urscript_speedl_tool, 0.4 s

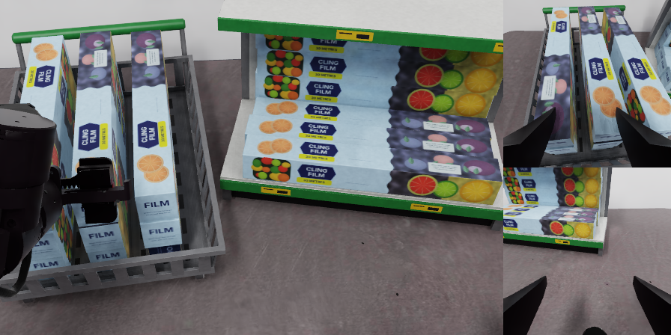R 307 506 314, -4 26 96, 100 1 4, 92. L -198 422 411, -6 53 85, 100 0 7, 64. Camera 617, 0 70 71, 100 0 0

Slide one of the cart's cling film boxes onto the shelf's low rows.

speedl(in_tool([0.000, 0.000, 0.000, 0.00, 0.00, 0.00]), a=5) # right
rq_move(0) # right
speedl(in_tool([0.058, 0.078, 0.069, 0.03, -0.23, -0.03]), a=5) # left
rq_move(77) # left
